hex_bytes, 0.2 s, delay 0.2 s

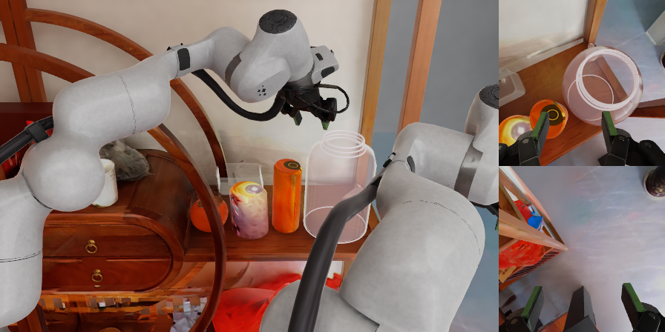R 448 566 804, 21 91 37, 87 0 -49, 86. L 151 472 1075, 29 81 51, 89 -4 -45, 60. Camera 802, 0 48 88, 100 0 0

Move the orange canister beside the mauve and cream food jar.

8008008008008008000006E37B46EC8237FF7DE074
